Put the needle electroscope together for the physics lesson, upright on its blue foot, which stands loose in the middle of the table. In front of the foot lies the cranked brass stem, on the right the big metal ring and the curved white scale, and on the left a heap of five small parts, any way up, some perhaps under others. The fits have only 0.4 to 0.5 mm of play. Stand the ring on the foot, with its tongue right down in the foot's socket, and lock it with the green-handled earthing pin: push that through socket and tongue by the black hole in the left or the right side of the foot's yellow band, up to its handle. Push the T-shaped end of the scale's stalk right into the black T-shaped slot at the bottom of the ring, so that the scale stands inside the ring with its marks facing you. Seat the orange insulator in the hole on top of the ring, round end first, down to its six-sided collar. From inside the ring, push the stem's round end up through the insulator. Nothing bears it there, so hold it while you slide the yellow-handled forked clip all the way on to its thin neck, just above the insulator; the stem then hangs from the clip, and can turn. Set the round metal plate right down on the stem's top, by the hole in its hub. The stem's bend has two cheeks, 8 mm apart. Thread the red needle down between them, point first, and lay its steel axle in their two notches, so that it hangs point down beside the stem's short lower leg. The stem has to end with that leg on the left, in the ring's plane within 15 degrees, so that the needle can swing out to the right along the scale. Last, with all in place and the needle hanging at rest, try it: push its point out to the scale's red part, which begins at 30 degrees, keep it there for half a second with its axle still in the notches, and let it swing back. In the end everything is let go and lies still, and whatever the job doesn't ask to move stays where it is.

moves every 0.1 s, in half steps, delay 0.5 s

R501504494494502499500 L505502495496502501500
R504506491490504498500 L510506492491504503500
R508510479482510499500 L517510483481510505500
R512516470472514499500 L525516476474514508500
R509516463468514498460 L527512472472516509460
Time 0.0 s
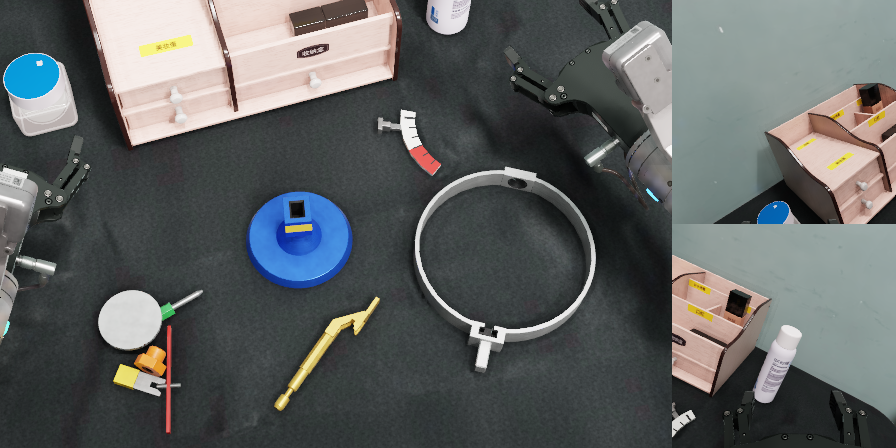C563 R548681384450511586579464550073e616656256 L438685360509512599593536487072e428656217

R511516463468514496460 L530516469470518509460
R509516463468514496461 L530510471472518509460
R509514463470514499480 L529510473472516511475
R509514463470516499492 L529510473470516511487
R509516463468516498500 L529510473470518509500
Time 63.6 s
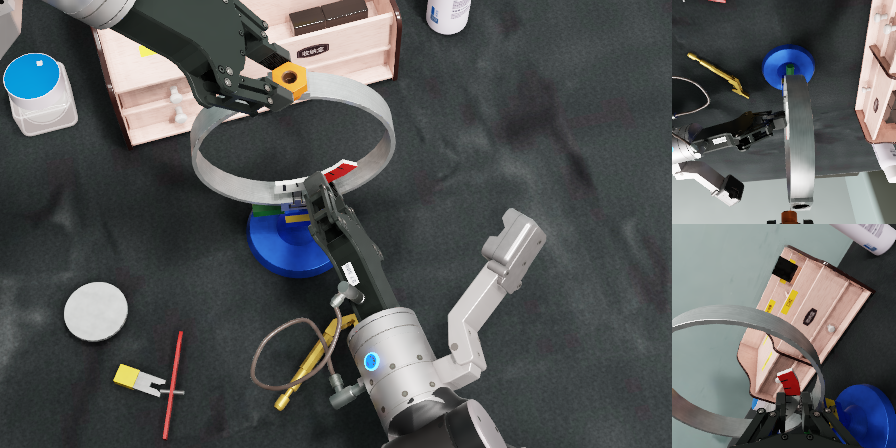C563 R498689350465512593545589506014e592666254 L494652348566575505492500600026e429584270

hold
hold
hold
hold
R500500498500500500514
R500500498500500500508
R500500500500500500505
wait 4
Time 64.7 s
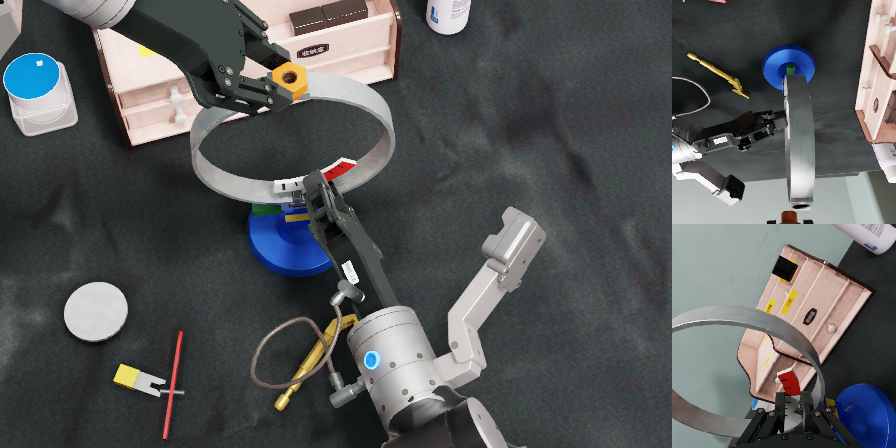C563 R498689350464512593545589506023e592666254 L494652348566575505492500600026e429584270

hold
R501500492
R504500487
R509500471500498498500
R513500460501496496500
R511504459503488492500
R508506465506482487500
R506506477509476481500
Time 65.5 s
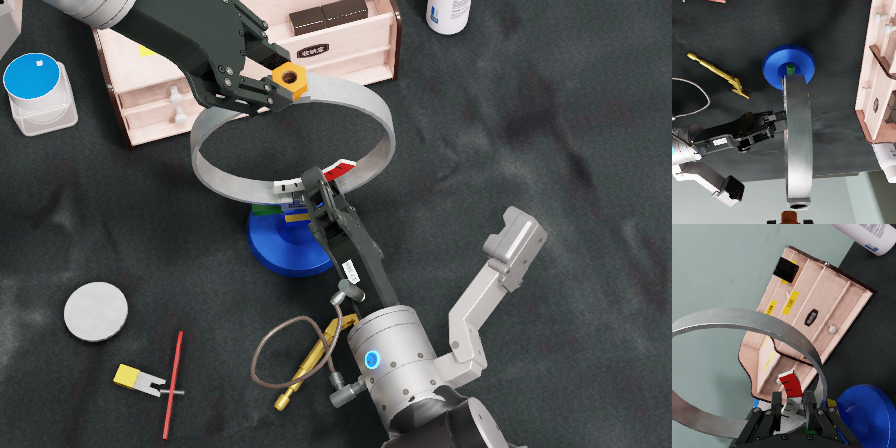C563 R499689349464511593545589507022e593666254 L494652348566575505492500600026e429584270

R501508484512472480500
R499506492514472478500
R497504491514470478500
R499504492512470478500
R501504494512470478500
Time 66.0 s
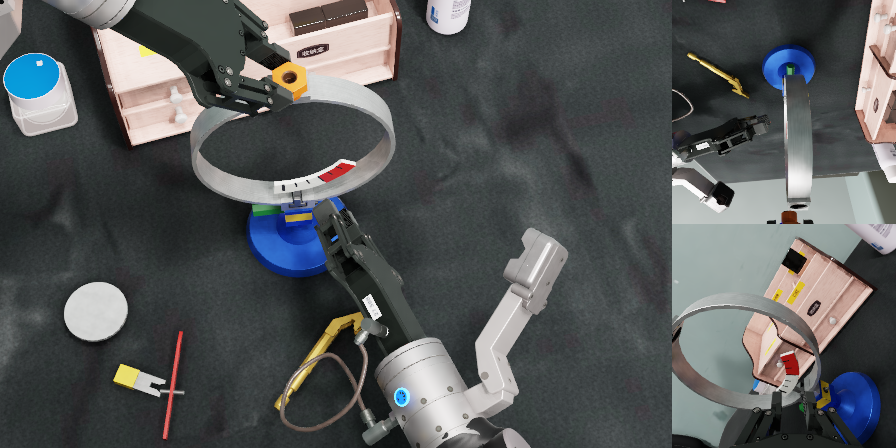C563 R501689341454511588551584517022e602663253 L494652348566575505492500600026e429584270

R499502494514470478500
R499504494514470478500
R497506493514470478500
R499506494514472478500
R501506494512472478500
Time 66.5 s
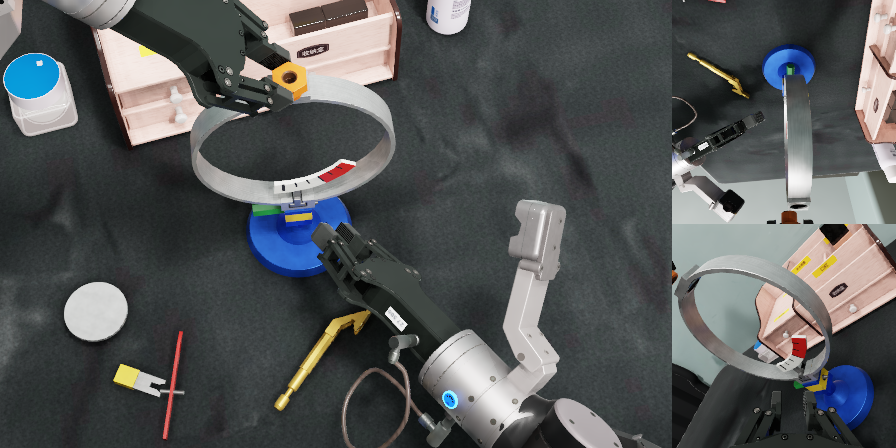C563 R500691338434513574559570541022e613657259 L494652348566575505492500600026e429584270

R501506494512470478500
R501504496514470478500
R501506496514472478500e509480520
R501506496514472478500e505480519
R501506496514472478500
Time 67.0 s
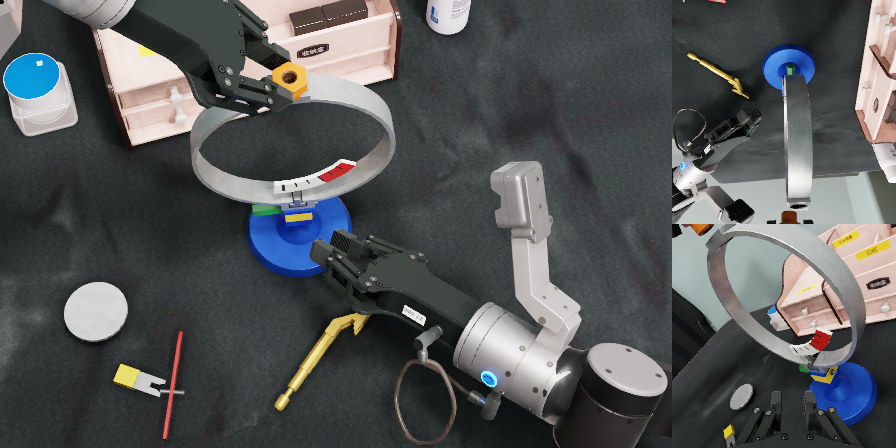C563 R499693336419520555556552564022e619649266 L494652348566575505492500600026e429584270

R500504498514472478500
R501506496512470478500
R501506496512470478500
R500506498514472480500
R501504496514472480500
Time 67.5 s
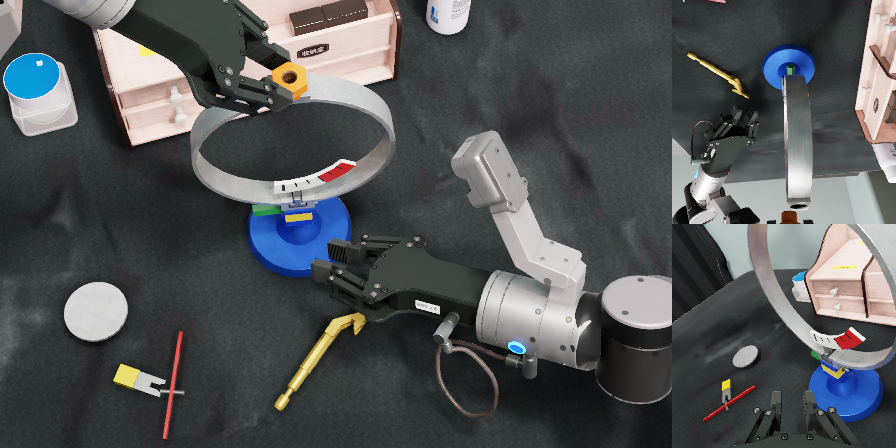C563 R499695333412532534544533583022e621643272 L494652348566575505492500600026e429584270

R499506494514470478500
R495504495514470478500
R495504495512472478500
R497504495512470480500
R497504493514470480500
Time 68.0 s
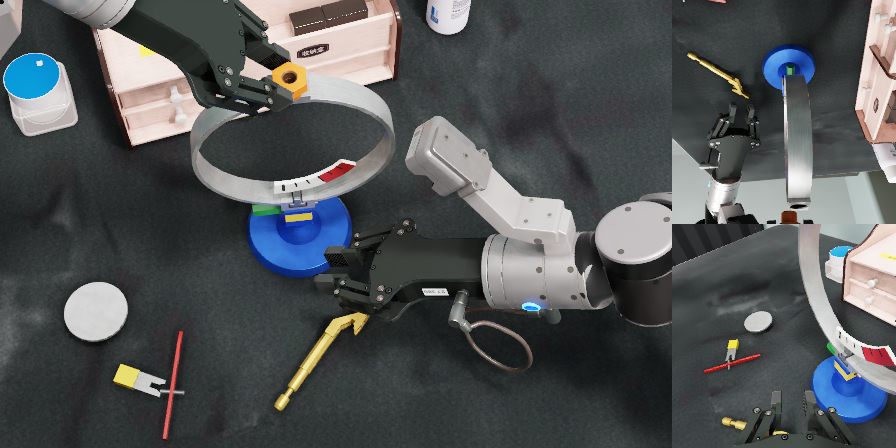C563 R500697331413547514525516596022e620637280 L494652348566575505492500600026e429584270

R497506495514472478500
R495504493512470478500
R495504495512470480500
R497504495514470480500
R497506493514470478500
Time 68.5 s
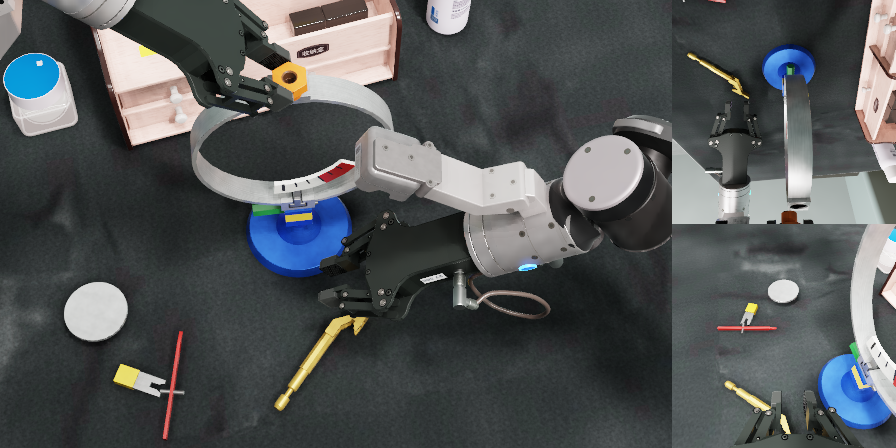C563 R500699329422563498499502600022e615631288 L494652348566575505492500600026e429584270

R497504493514470478500
R495504493514470478500
R497506493512470478500
R497506493512470480500
R497506495514470480500
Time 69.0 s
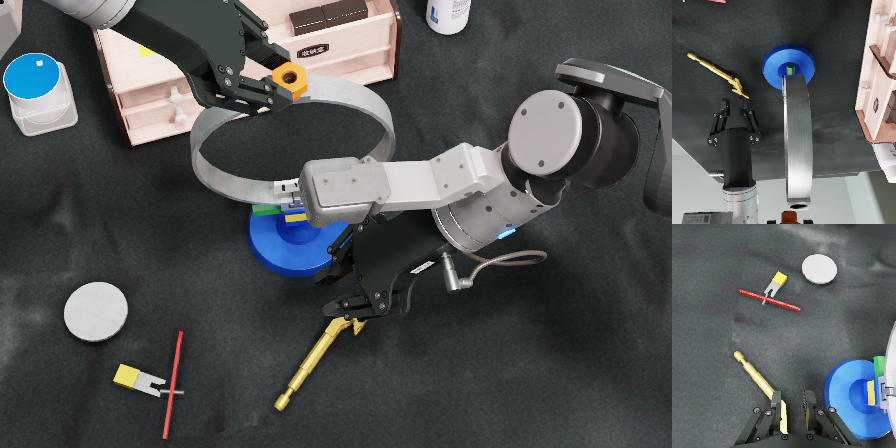C563 R500701327439578487472494596022e606625295 L494652348566575505492500600026e429584270

R497506493514470478500
R497504493512468478500
R497504493512468478500
R497506495514470478500
R497506493514472480500
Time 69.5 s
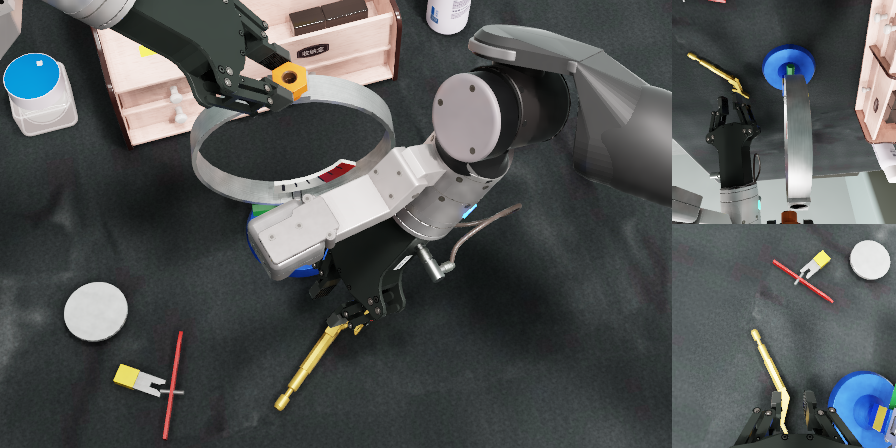C563 R500702325459590482446492583022e595619302 L494652348566575505492500600026e429584270

R499506494512472480500
R499504496509478485500
R496502497506486491500
R500502500503494494500e483482503
Re491484503
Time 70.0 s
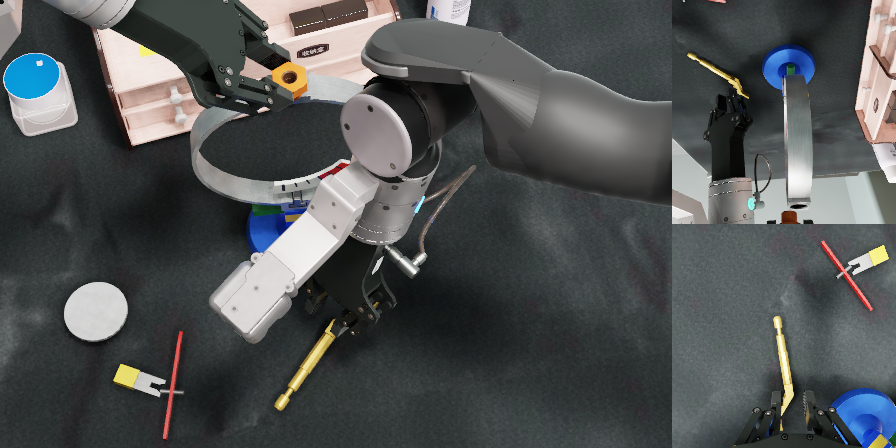C563 R500704323483597485424497565022e583614305 L494652348566575505492500600026e429584270

hold
hold
hold
hold
hold
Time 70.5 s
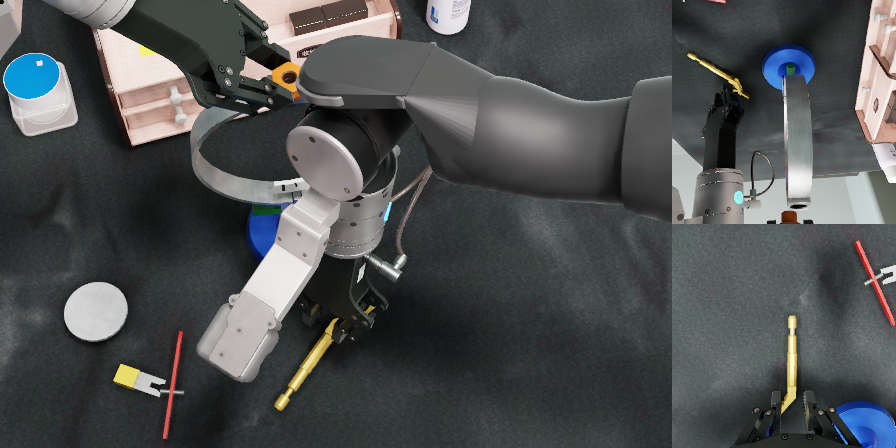C563 R500705322492599488417501556022e577611306 L494652348566575505492500600026e429584270

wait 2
R498508498
R498518498
R497534493
R497546491
R499542492
R501534494e488506498
R501524496500500500492e490498500
R502516498500500500492
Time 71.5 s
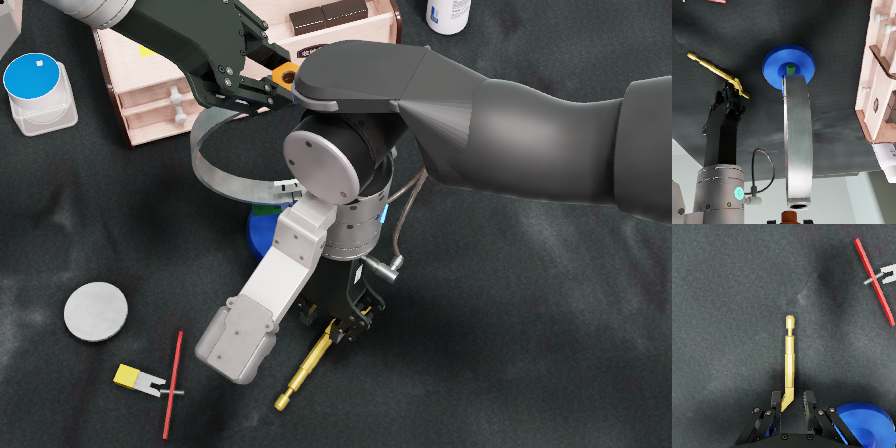C563 R499708322492599488417500556022e575611306 L494652348566575505492500600026e429584270

R500506502500500500495
R500504498
R501504496500500500486
R503504496500500500486
R503502496500500500491
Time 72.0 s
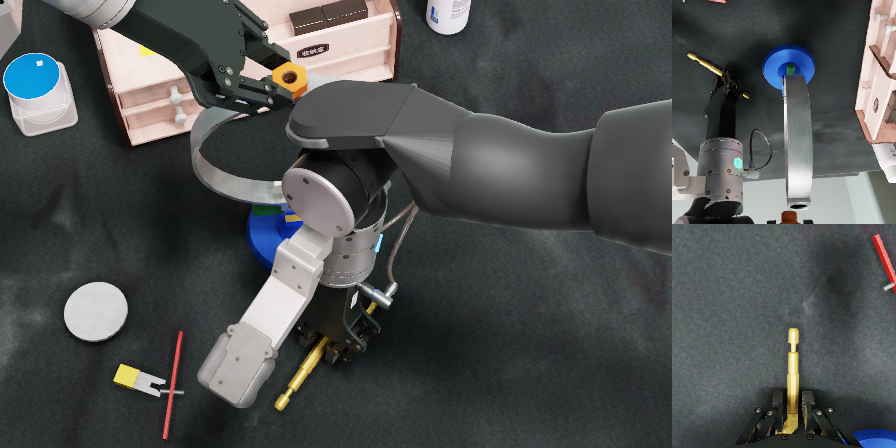C563 R499715321492599488417500556015e573614305 L494652348566575505492500600026e429584270

R502502498498500500491
R502502498498500500491
R502504498
R503502496
R503502496
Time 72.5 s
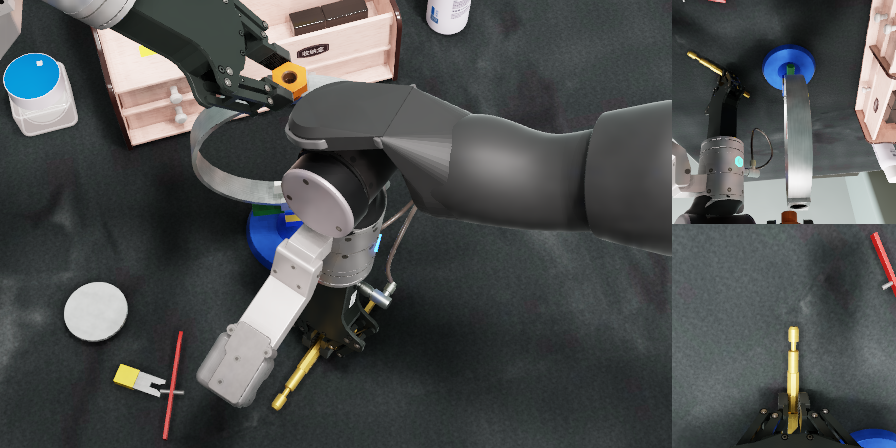C563 R499715321491599488417499556010e572614305 L494652348566575505492500600026e429584270

hold
R502496498
R502488498
R500468500
R497450506
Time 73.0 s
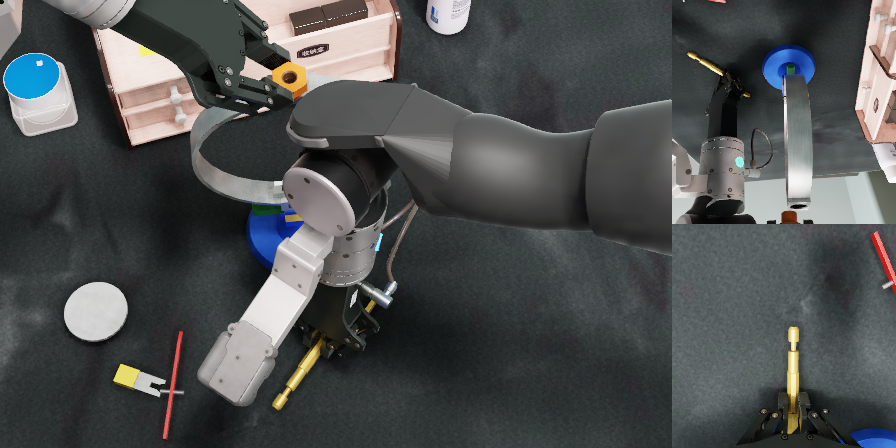C563 R499715321492599488417500556010e573614305 L494652348566575505492500600026e429584270

R496450509
R499458508e503464507
R499474506e499472504
R500488510
R497496504
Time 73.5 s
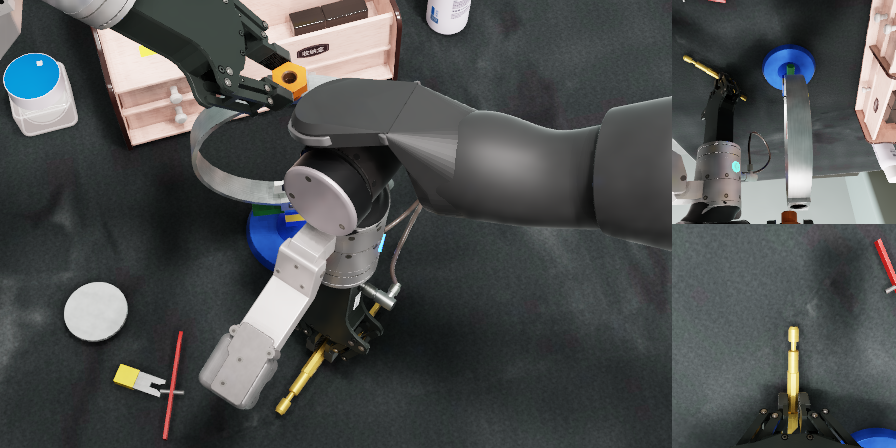C563 R499711320492599487417501556010e574612305 L494652348566575505492500600026e429584270

R497494504
R497494504
R497494504
R498496502
hold
